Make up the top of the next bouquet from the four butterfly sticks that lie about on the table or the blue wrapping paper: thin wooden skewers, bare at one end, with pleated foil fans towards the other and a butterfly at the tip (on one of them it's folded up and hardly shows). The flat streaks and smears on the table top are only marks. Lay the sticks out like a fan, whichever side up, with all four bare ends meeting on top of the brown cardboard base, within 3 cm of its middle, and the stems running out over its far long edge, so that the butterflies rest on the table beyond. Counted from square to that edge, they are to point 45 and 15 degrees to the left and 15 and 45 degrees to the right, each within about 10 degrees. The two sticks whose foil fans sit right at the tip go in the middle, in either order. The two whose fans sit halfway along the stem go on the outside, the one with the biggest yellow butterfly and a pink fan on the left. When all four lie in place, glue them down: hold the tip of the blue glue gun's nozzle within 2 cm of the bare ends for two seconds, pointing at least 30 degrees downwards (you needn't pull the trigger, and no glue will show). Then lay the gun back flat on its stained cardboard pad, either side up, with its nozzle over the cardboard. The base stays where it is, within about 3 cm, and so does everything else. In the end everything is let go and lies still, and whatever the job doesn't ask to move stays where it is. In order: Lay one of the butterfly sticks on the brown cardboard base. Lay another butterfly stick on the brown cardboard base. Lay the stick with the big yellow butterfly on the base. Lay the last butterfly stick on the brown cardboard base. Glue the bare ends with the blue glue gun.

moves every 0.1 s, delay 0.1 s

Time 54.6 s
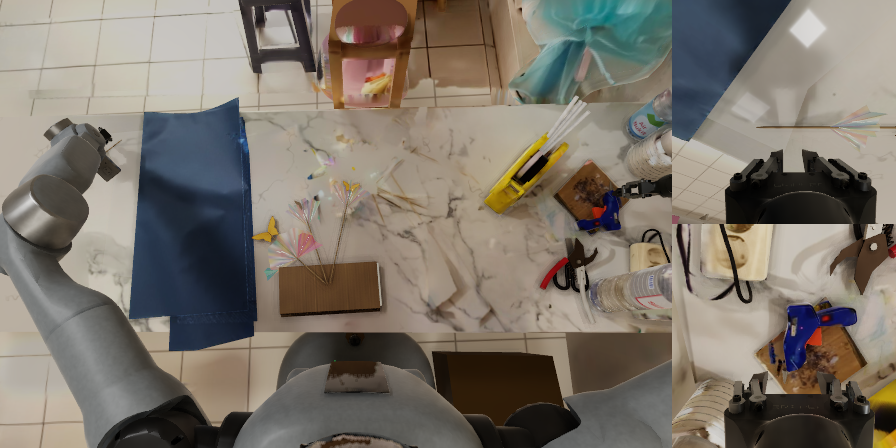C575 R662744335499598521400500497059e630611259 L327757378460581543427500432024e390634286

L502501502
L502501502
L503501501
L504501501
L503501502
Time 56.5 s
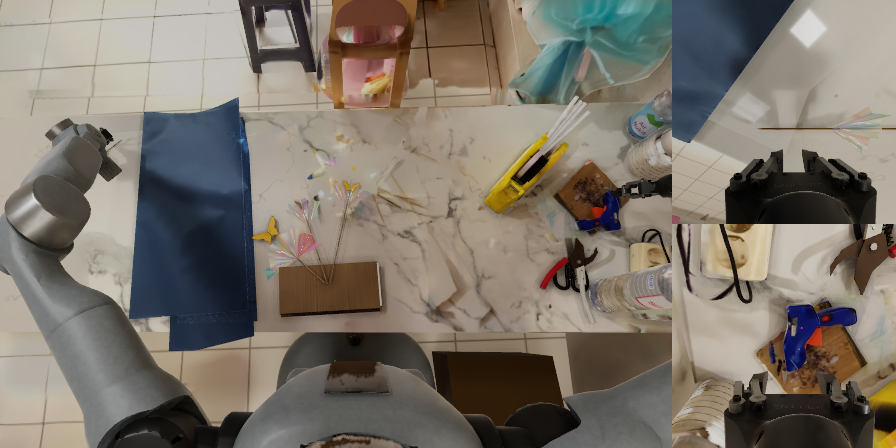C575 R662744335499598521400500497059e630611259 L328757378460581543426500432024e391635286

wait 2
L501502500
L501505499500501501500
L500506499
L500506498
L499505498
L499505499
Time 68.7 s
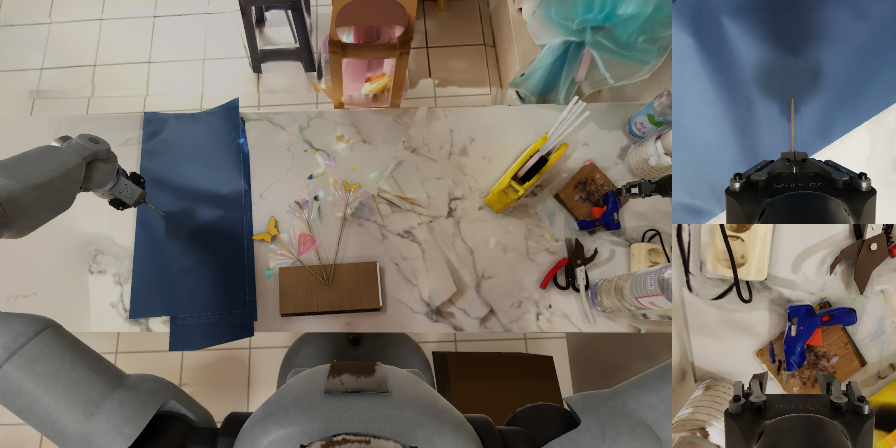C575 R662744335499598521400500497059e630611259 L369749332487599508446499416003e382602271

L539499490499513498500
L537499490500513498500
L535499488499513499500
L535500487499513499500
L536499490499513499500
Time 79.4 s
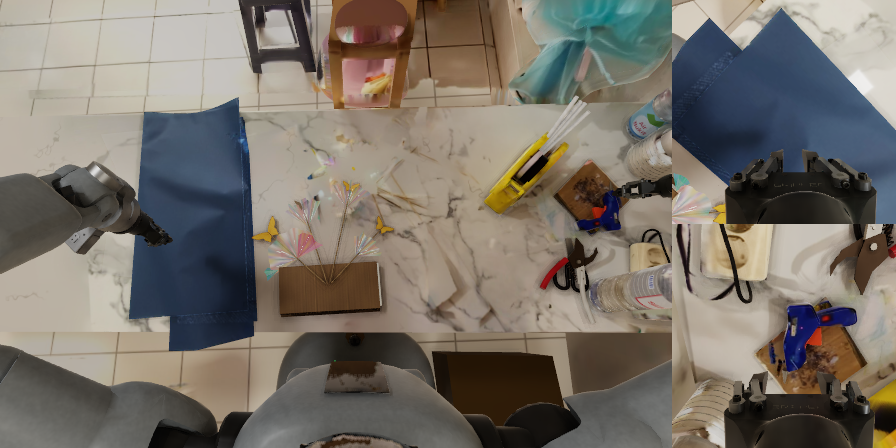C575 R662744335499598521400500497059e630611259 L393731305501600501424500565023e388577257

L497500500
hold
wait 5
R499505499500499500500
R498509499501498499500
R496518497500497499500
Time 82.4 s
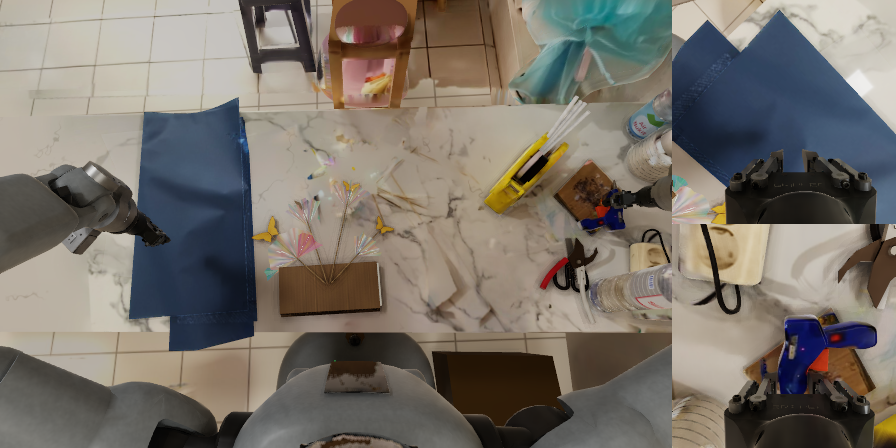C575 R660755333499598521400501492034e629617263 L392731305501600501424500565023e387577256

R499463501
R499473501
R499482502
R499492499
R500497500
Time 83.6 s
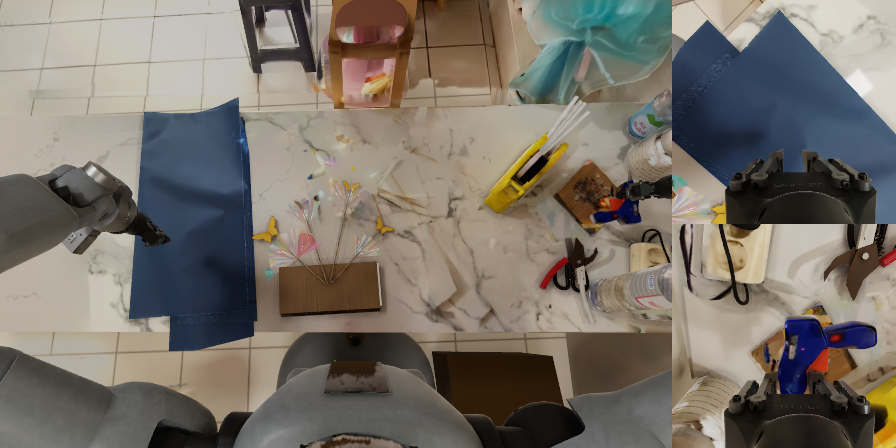C575 R659741333499598521400501493034e631607256 L392731305501600501424500565023e387577256

R470496493498502501490
R466496491497504501490
R464496490497503500490
R463496490497502500490e493485502
R463496490496503501490e491484507
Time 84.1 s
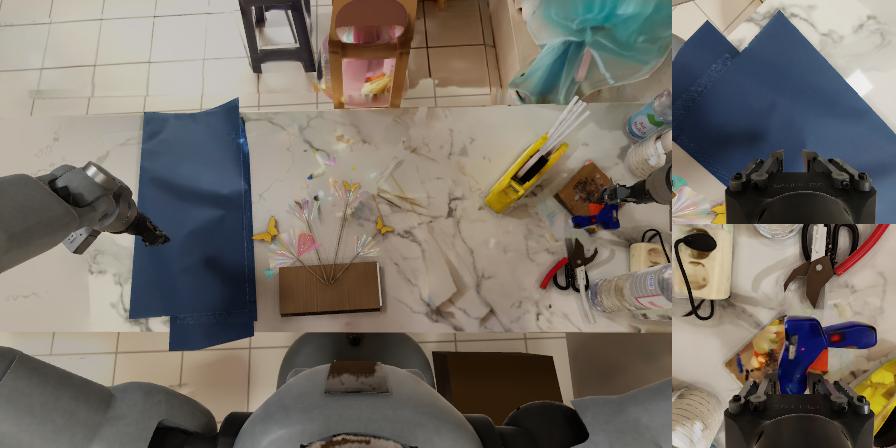C575 R644739328501599516400501500034e630602253 L392731305501600501424500565023e387577256

R465496490496503500490
R466497490497502500490
R464497490497502501490
R464497490497503501490e488486510
R464497490497503500490e486485513
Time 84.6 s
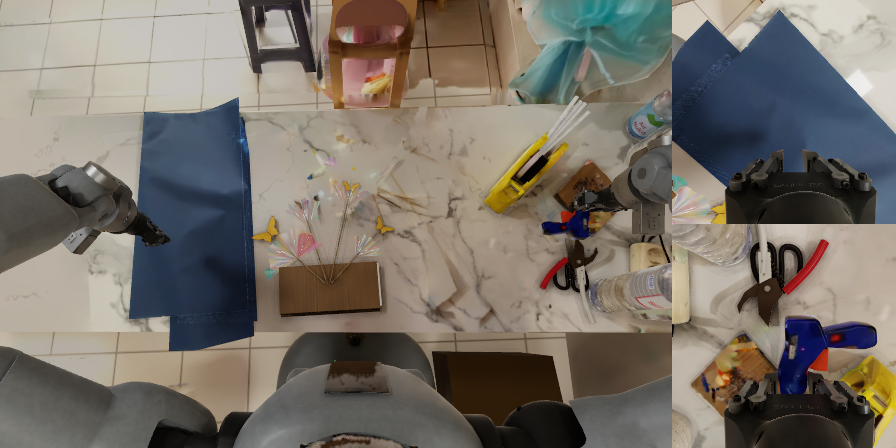C575 R627738323501600509400500507034e627596255 L392731305501600501424500565023e387577256

R466497489496502500490
R465497489496502501490
R466497491497503500490
R465497491497503500490
R465497490496502501490
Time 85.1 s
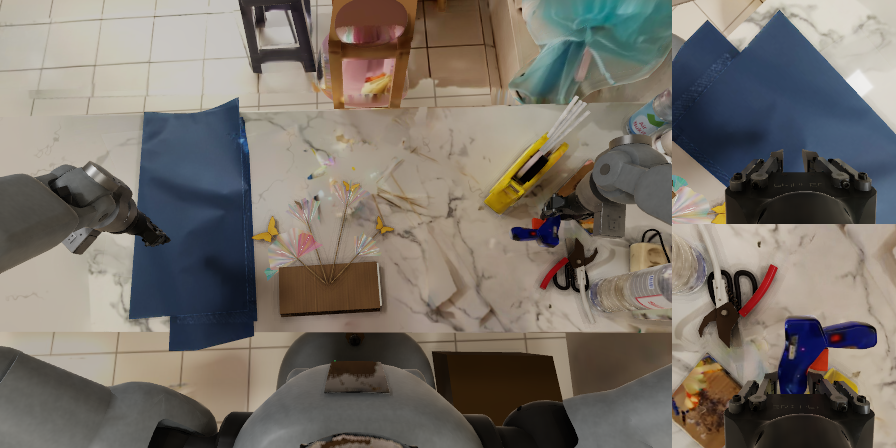C575 R610737317501600503401500513034e621591261 L392731305501600501424500565023e387577256

R465498489496502501490
R466499489497503500490
R466499488497503500490
R466499488496502501490
R466499488496502501490
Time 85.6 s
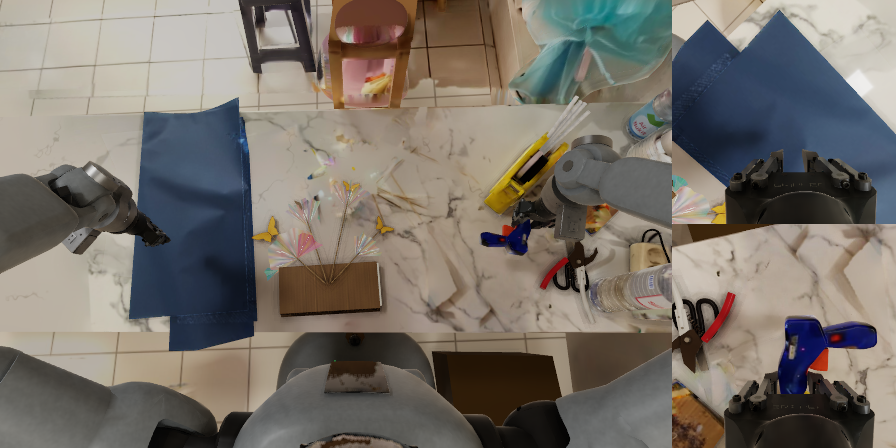C575 R593736312499600497402500520034e614587267 L392731305501600501424500565023e387577256

R466500489497503500490
R466500488497503500490
R466500488496503501490
R466501488496503501490
R467501489497502501490
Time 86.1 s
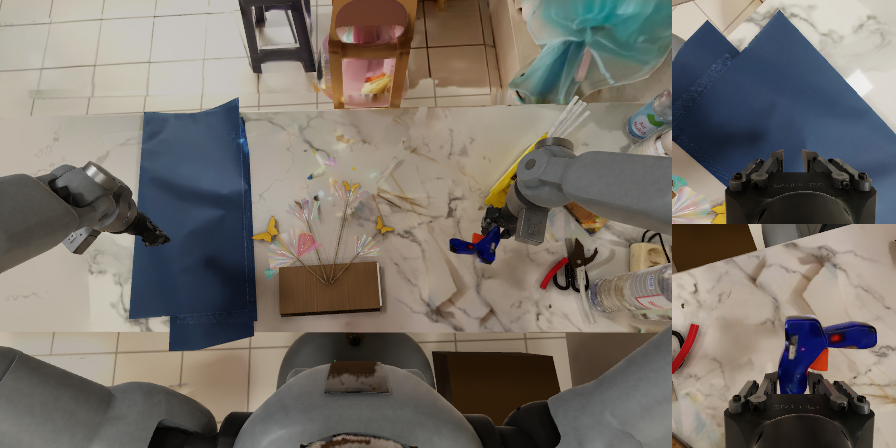C575 R575735307497600491404500527034e607586273 L392731305501600501424500565023e387577256

R466501488497502501490
R466500488496503501490
R466500487496503501490e492507511
R467501489497503501490e494508510
R465501488496503501490
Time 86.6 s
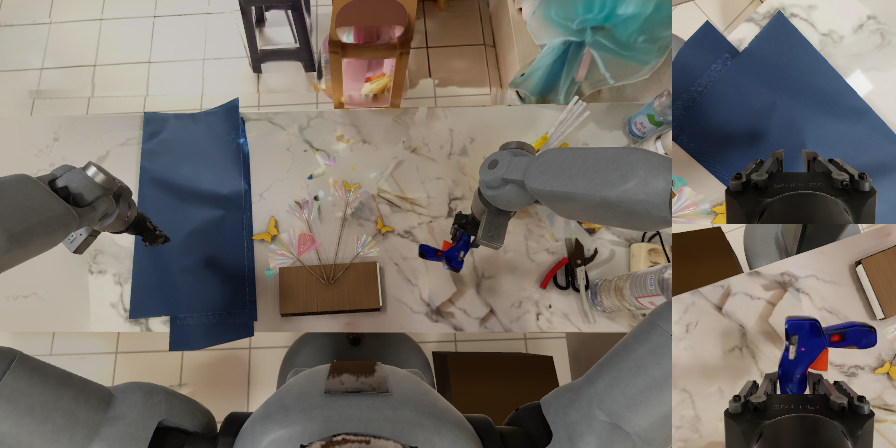C575 R558736301495599485406500533034e600587280 L392731305501600501424500565023e387577256

R466500488496502501490
R467500489497502501490
R467500488497503501490e493509510
R466500487497503501490e494511511
R465501487496503502490
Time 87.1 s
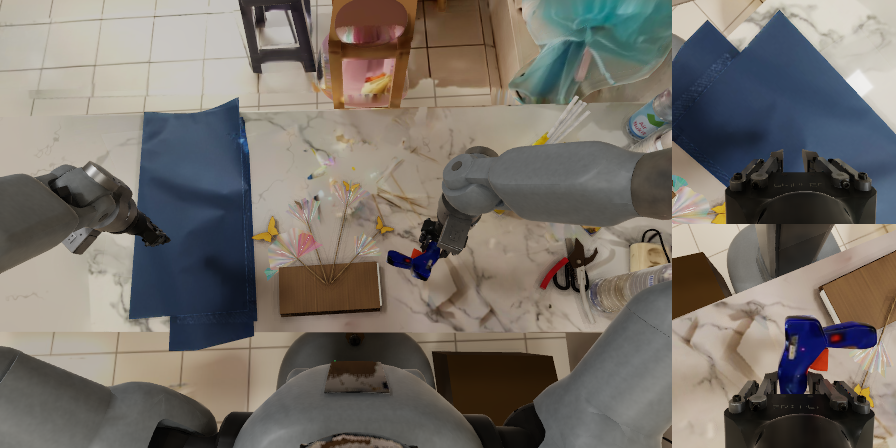C575 R541736296492598480408500539034e594590285 L392731305501600501424500565023e387577256

R466501487496503502490
R467500489497503501490
R467500489497503501490
R467500490497503502490e493515511
R467500490497503502490e496518510
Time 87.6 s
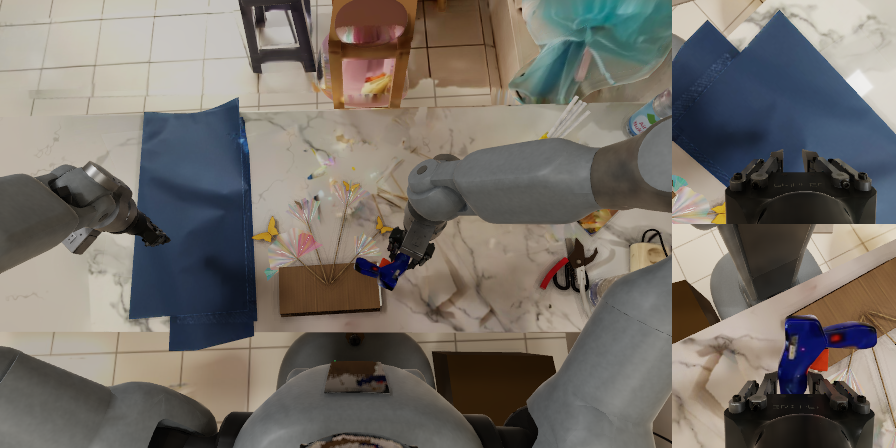C575 R524736290487596475411500545034e587594291 L392731305501600501424500565023e387577256

R465500489497504502490
R466500488497503501490
R467500488497503502490
R466500489497503502490e496523510
R466500490497503502490e498527510
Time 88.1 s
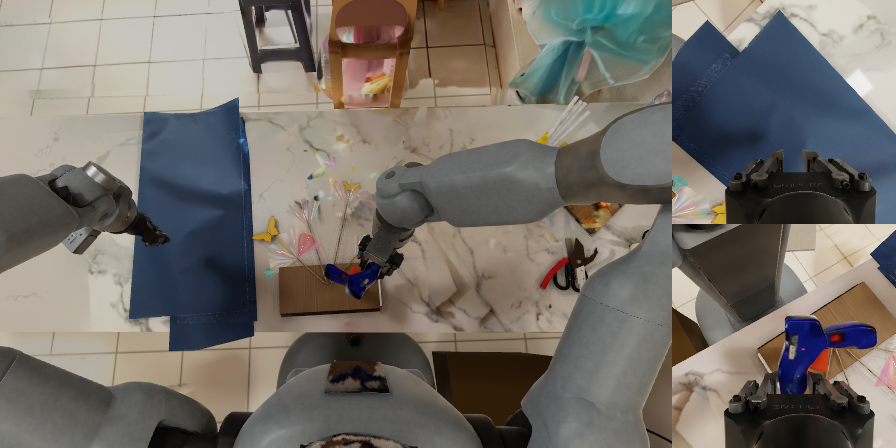C575 R507736284483594471414500551034e582601296 L392731305501600501424500565023e387577256

R464499488496504503490
R466500489497504502490
R466500489497503502490
R465500489497503502490e494530508
R465500490497504502490e497535508
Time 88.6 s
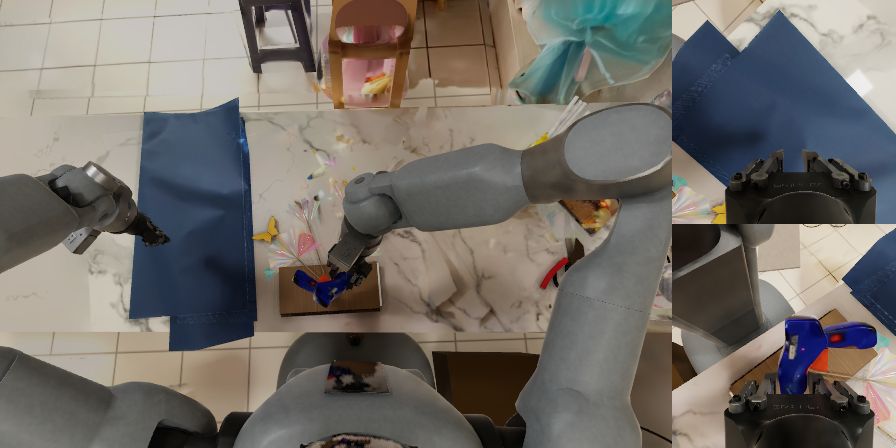C575 R490736279478592467417500556034e577611301 L392731305501600501424500565023e387577256

R466501487496504503490
R469502489497503502490
R482502493
R487507496499501501490e501526502
R488513497e503532501
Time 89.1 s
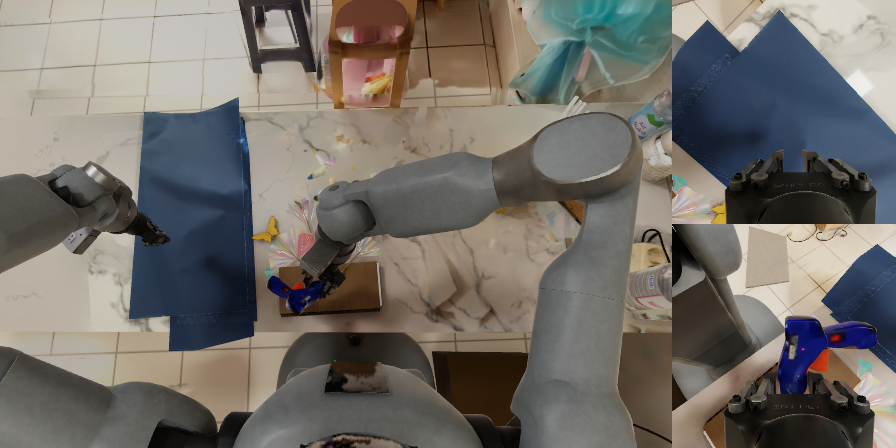C575 R477737275474590465420500560034e573622303 L392731305501600501424500565023e387577256

R489511494498502502490
R494509497
R498510499
R499510499e503519499
R499508498e504520498
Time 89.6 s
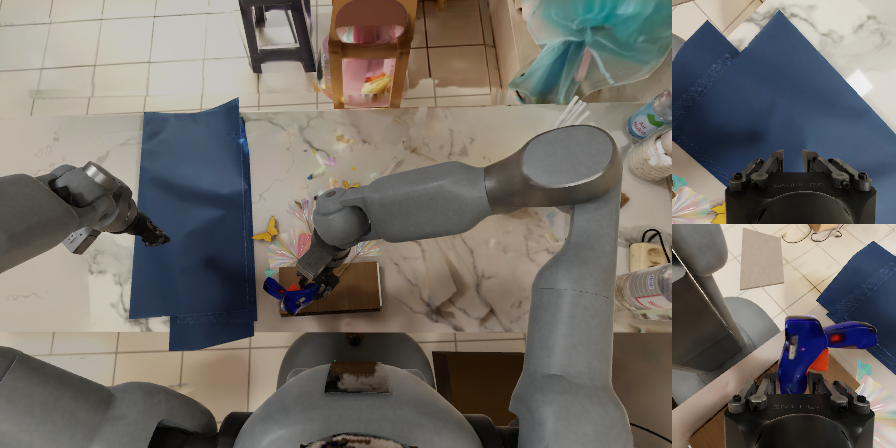C575 R474742274472589465421499561034e573632304 L392731305501600501424500565023e387577256

R498506498
R499503499
R500504500
R500506499e503515498
R500507499e504518497
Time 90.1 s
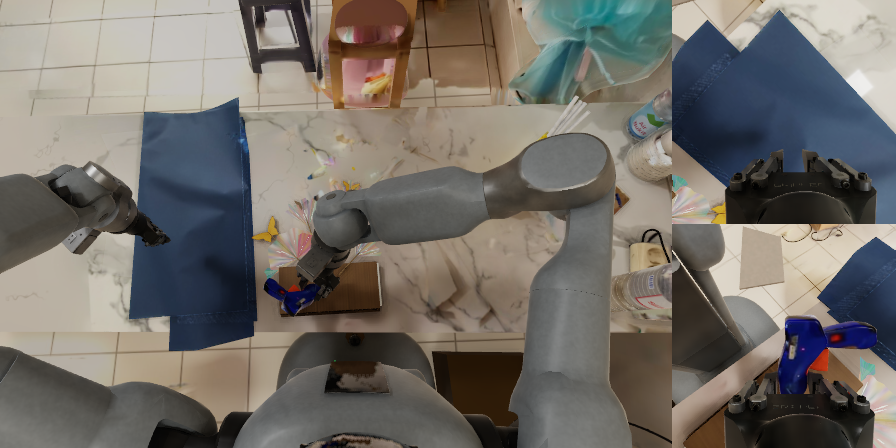C575 R473745274472589465421499561034e574637303 L392731305501600501424500565023e387577256

R499503498
hold
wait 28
R500496500
R500493500
R504488501501499499490
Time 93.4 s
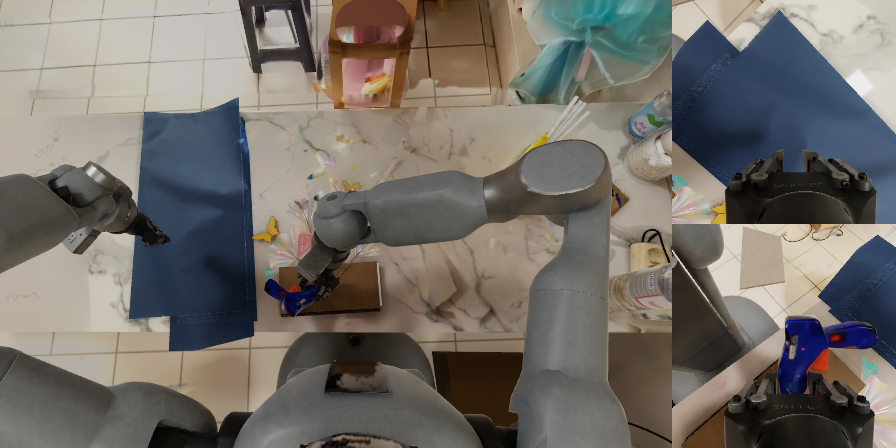C575 R473746274472589464421500562034e576640303 L392731305501600501424500565023e387577256

R509486503502499498490
R517487506504498497490e513493497
R523489508505497496490e516493496
R527493508505496496490
R531497510507495495490
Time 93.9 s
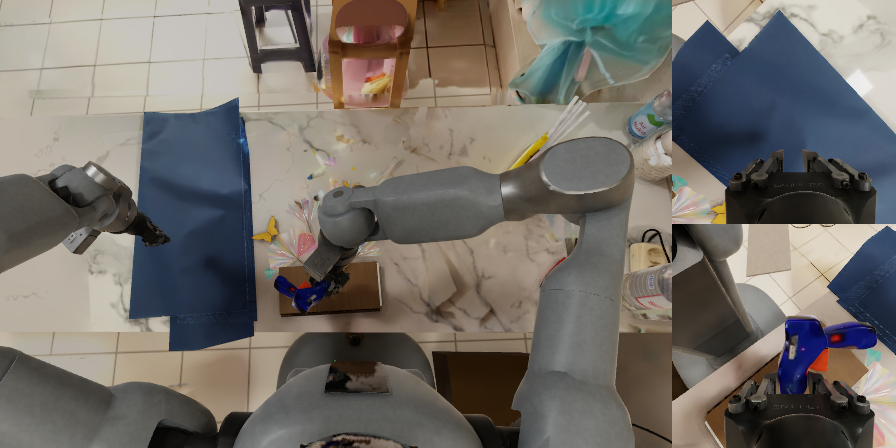C575 R481741276478592469419501559034e580636302 L392731305501600501424500565023e387577256

R534499511507496495490
R535499510507496495490e516487495
R535500510507496494490e516489494
R533499509506496494490
R533499510506495495490
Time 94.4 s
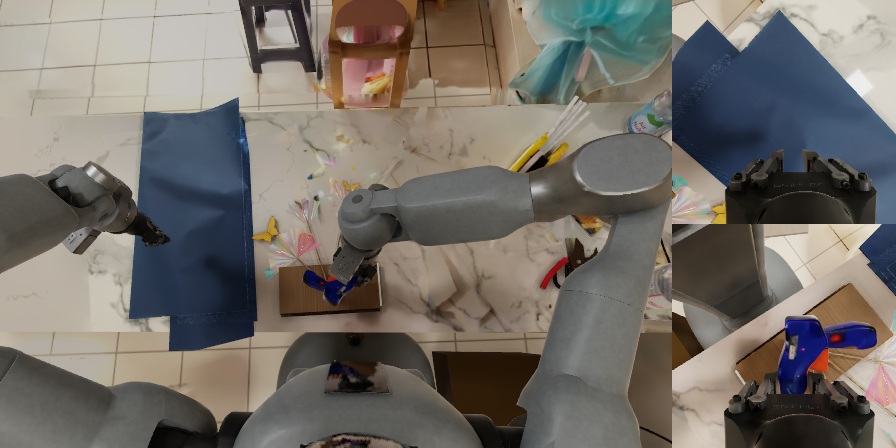C575 R499741282489597479415502553034e588629299 L392731305501600501424500565023e387577256

R534499511507495495490
R535499509507496495490
R535499509506496495490
R535499510506496495490
R534499510506496495490
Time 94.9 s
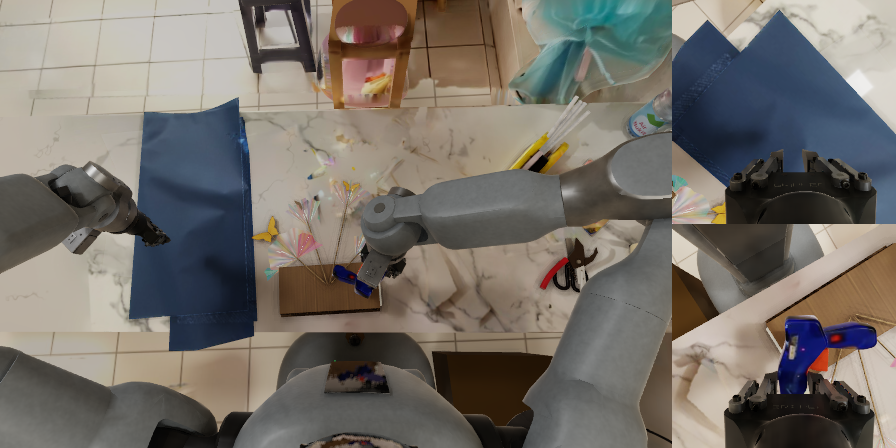C575 R516741288499600491412503547034e594621296 L392731305501600501424500565023e387577256

R534498509505496495490e518494489
R535498510505496495490e519496488
R533499509504496496490
R534499509504496496490
R534499510505496496490
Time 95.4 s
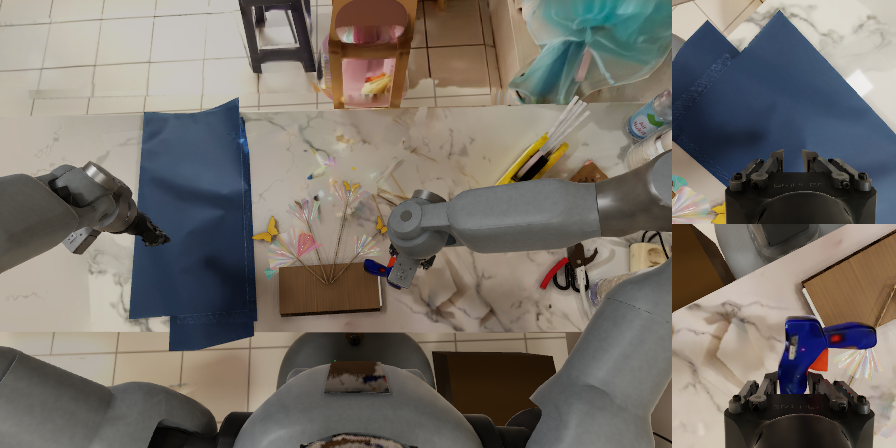C575 R533740294507600500409507541034e603617290 L392731305501600501424500565023e387577256

R534499509505496496490
R534499509504496496490
R534499510503496497490e522497482
R533498510503497497490e523500480
R534499509503498497490
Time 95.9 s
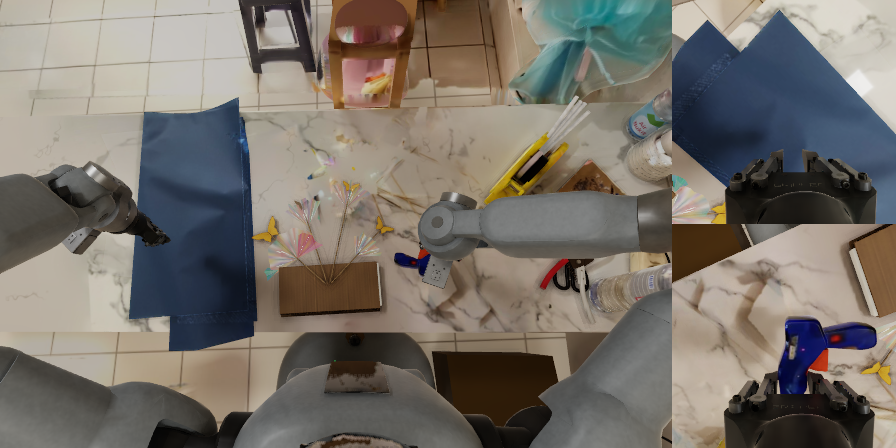C575 R551740300514599509407510535034e612613283 L392731305501600501424500565023e387577256

R533499510503496497490
R533499510503496498490
R533498510503497498490
R534498509503497498490
R533499510502497499490e522503472
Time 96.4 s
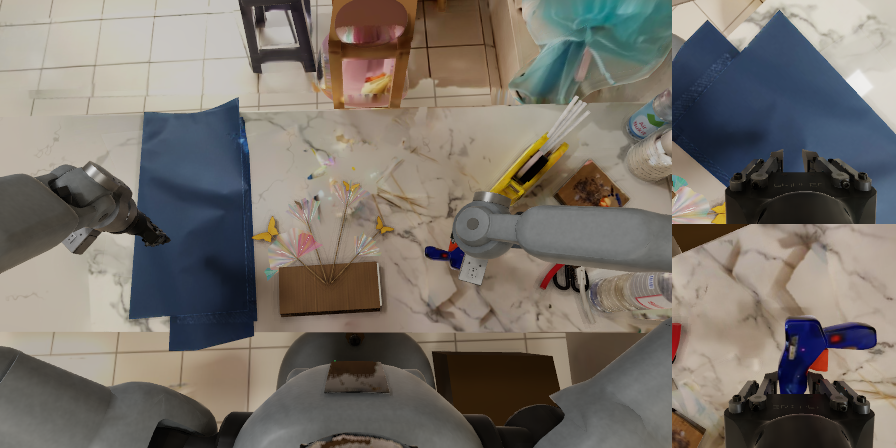C575 R568739305518597516405513529034e621612272 L392731305501600501424500565023e387577256

R533499510502497499490e522506470
R534498511502497499490
R533498511502497499490
R534498512502498499490
R534499511501497500490
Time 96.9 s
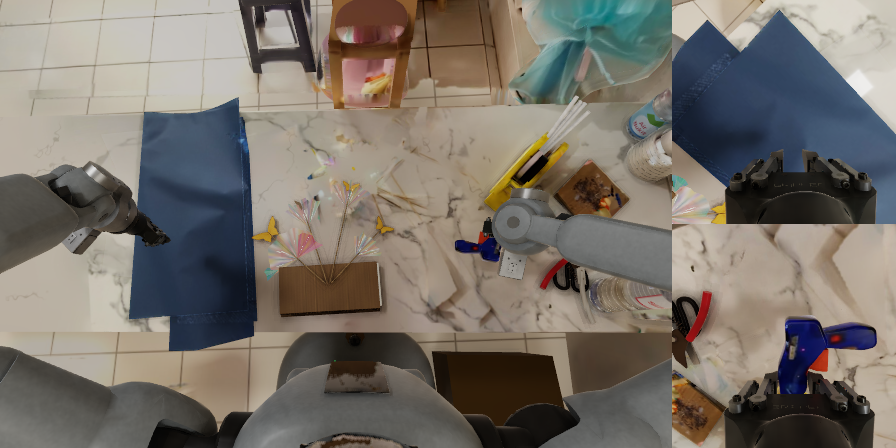C575 R585739311518596520404514523034e631613258 L392731305501600501424500565023e387577256

R534499512501497500490e516509469
R535498512501497500490e515512469
R533498512501497501490
R534498512501498500490
R535498512501497500490
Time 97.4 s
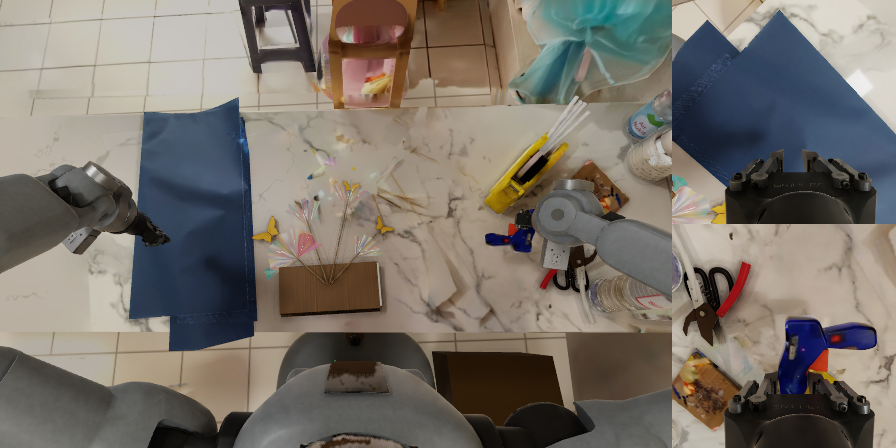C575 R602739316517596522402513516034e638617244 L392731305501600501424500565023e387577256

R534498512501497501490
R535498512500497502490
R535498512500497502490
R537498512500497501490
R536498511500497501490
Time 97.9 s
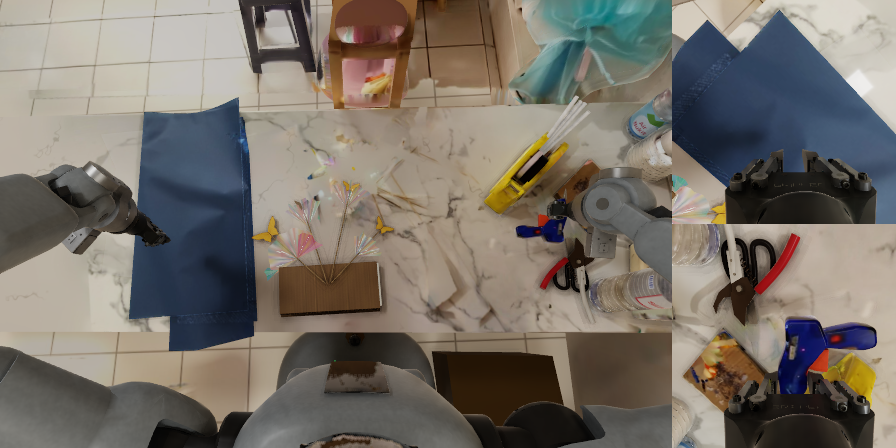C575 R618738322513596523401511508034e641620235 L392731305501600501424500565023e387577256

R535499512500497502490
R535500512499497502490
R537501511499497501490
R536503511499497502490
R536506509499497502490e495487518
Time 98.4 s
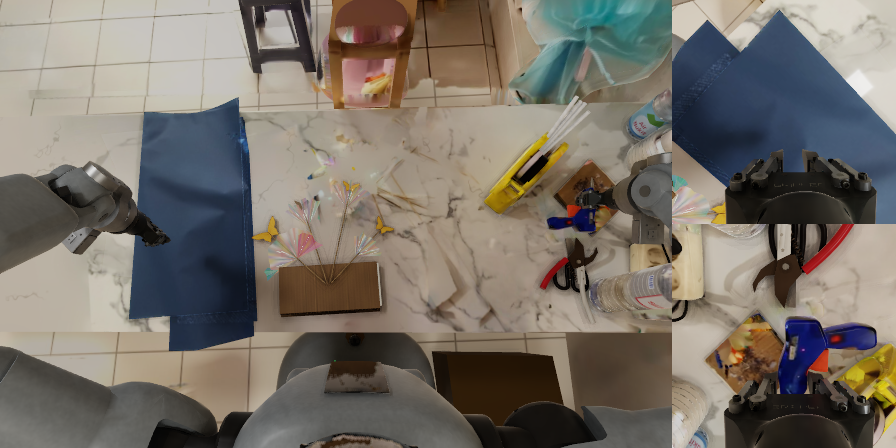C575 R635738328507597523400507501034e641620234 L392731305501600501424500565023e387577256

R537507509499497502490e492483524
R538506510499496501490
R537507510499496501490
R530515506498498501490
R525519505498499500490e488499532
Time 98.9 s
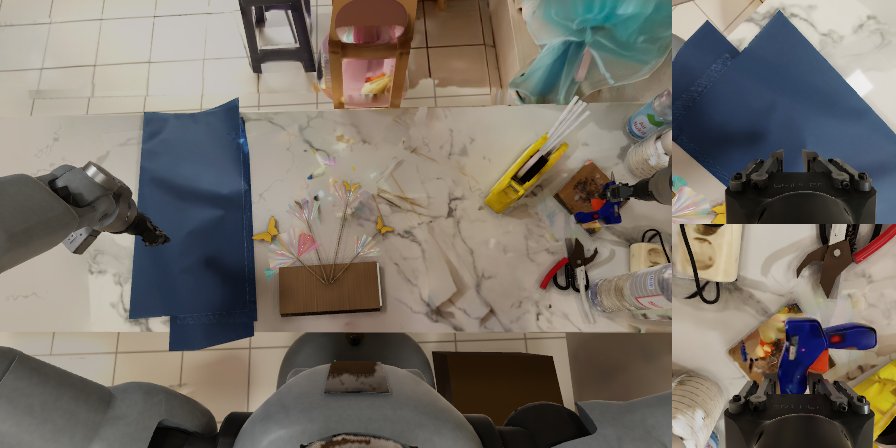C575 R651743333500597522400501493034e637616244 L392731305501600501424500565023e387577256

R514523502e489502529
R509523500
R504522497
R502517499
R500512501
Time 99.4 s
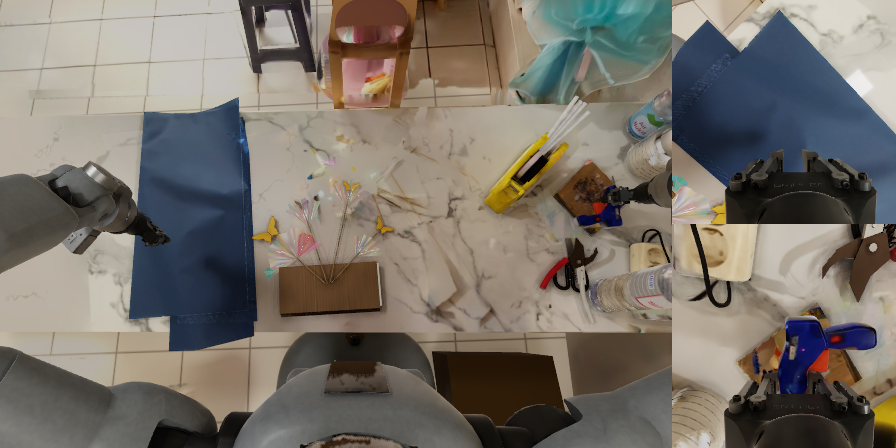C575 R656753334500598521400502493034e634618255 L392731305501600501424500565023e387577256

R499510501
R499508501
R499507500e495500509
R499505501e495499509
R500505500
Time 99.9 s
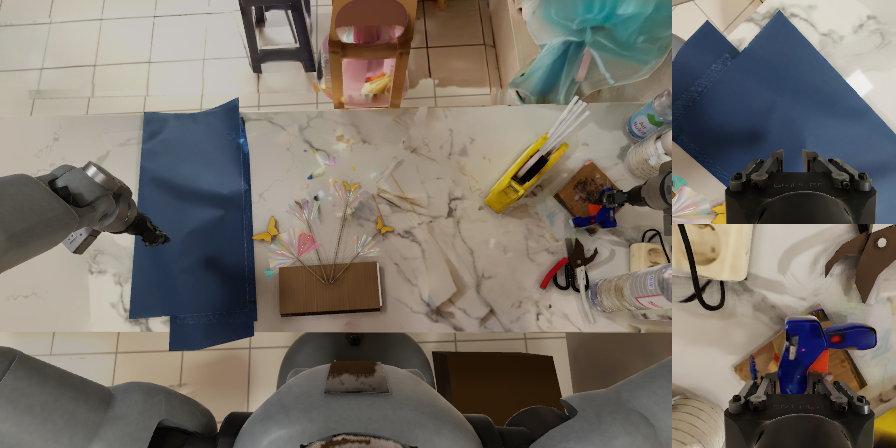C575 R656758334500598521400501493034e632620259 L392731305501600501424500565023e387577256

R500506500
R500506499
R499503501
hold
R498500502
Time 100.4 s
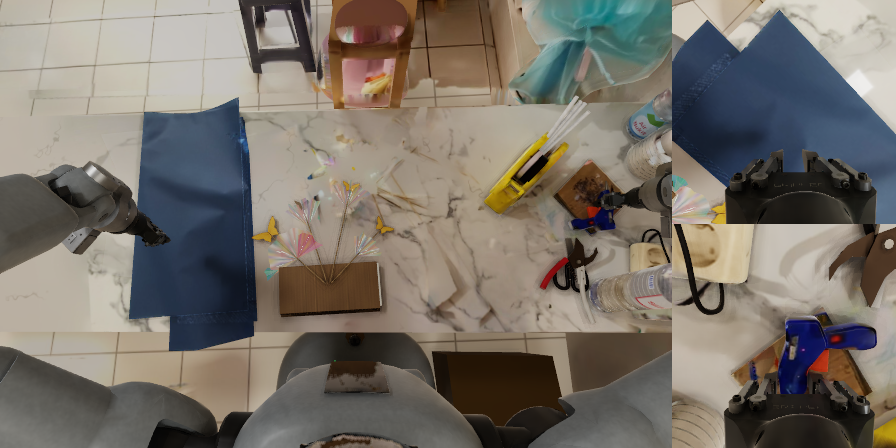C575 R656760334500598521400502493034e631621261 L392731305501600501424500565024e387577256

R499500501
R499501501501499501490
R498502502501498502490
R499502500500499501526
R501500500500500500526
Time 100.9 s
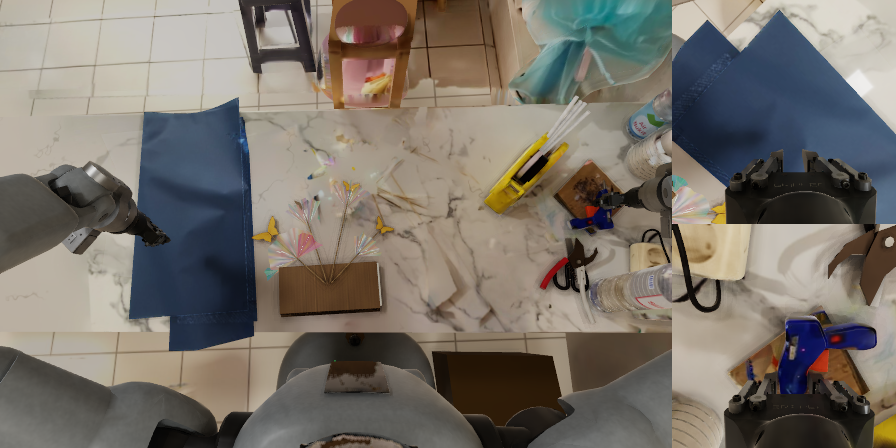C575 R656761334498598522400500492035e631622261 L392731305501600501424500565024e387577256

R500499501500500500523
R499499501500500500508
hold
hold
hold
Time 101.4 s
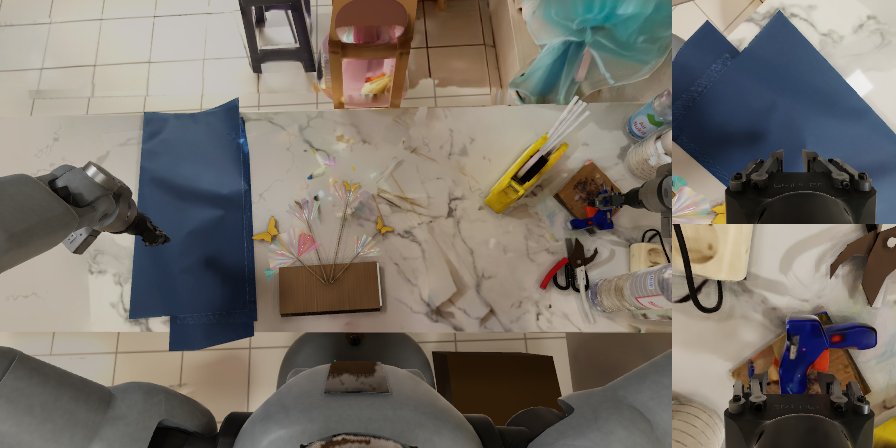C575 R656761334498598522400500492059e631622261 L392731305501600501424500565024e387577256

hold
R499496500
R500493500
R501487500
R501482499
R500474500
R500470499
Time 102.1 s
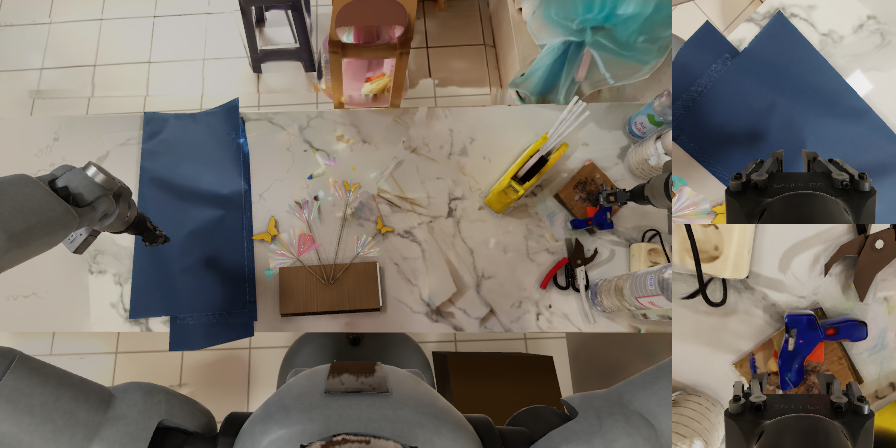C575 R656755334498598521400500492059e632618258 L392731305501600501424500565024e387577256

R500468500
R500469500
R500473501e498480493
R499477500e496480498
R500484500
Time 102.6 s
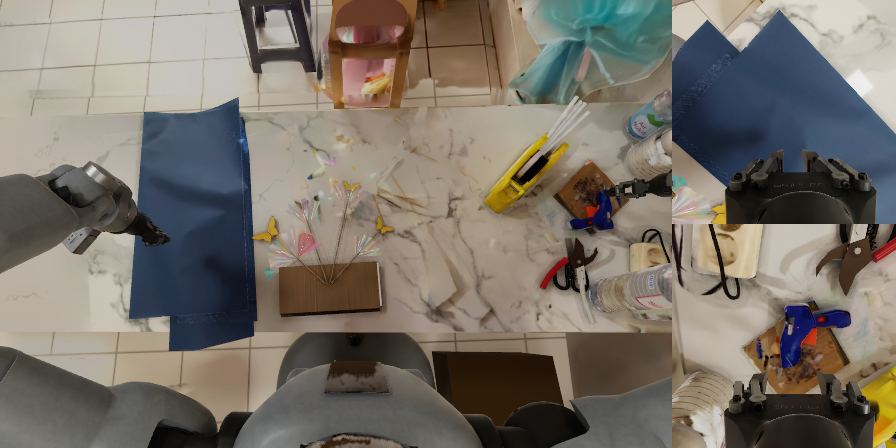C575 R656740334498598522400500492059e634610252 L392731305501600501424500565024e387577256

R500489500
R499495499
R500499499e497495503
R500501498e497496503
hold
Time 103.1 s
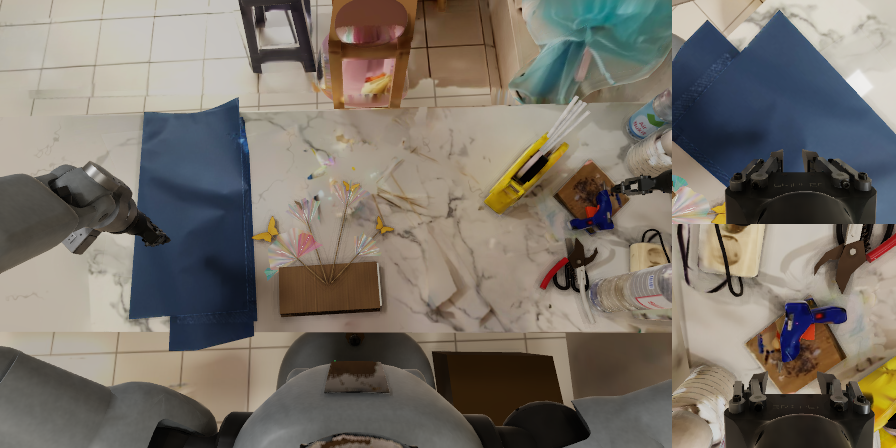C575 R656736334498598522400500492059e633606251 L392731305501600501424500565024e387577256

hold
hold
hold
hold
hold
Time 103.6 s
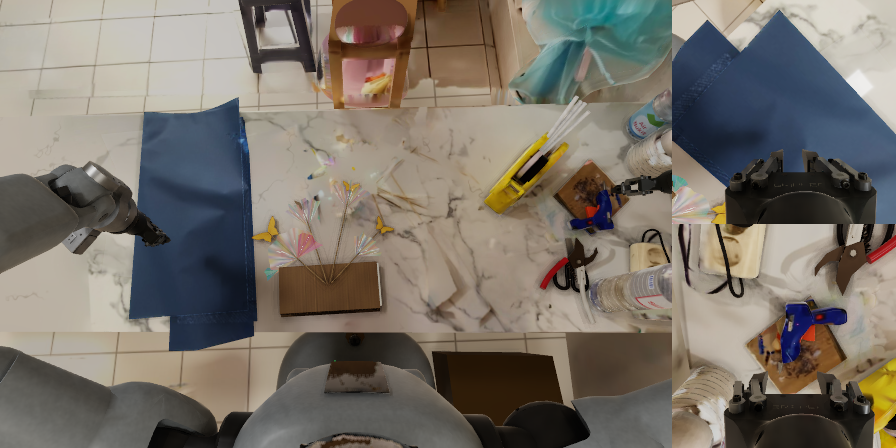C575 R656736334498598522400500492059e632606252 L392731305501600501424500565024e387577256

hold
hold
hold
hold
hold
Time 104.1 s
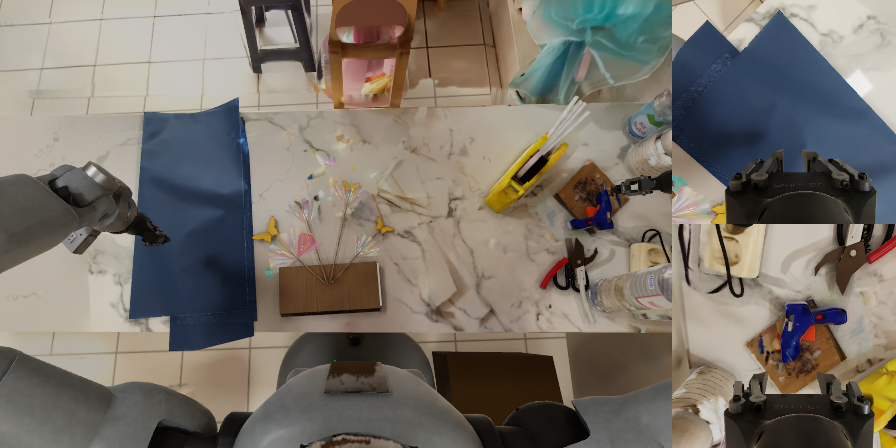C575 R656736334498598522400500492059e632606252 L392731305501600501424500565024e387577256

hold
hold
hold
hold
hold
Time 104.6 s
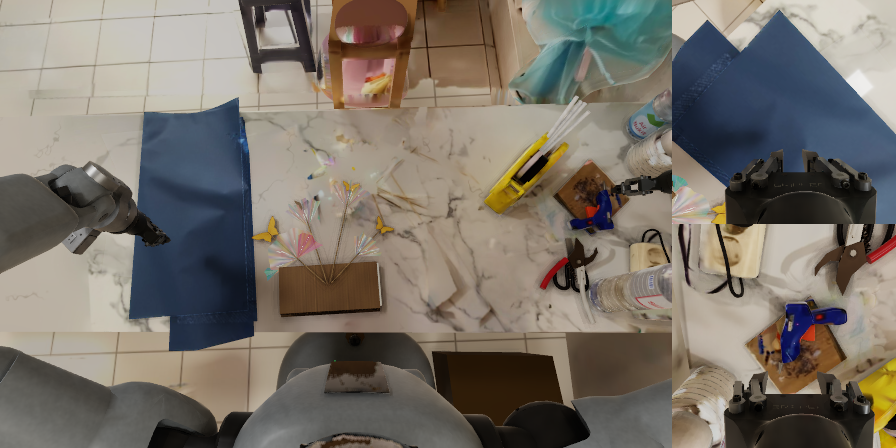C575 R656736334498598522400500492059e632606252 L392731305501600501424500565024e387577256

done
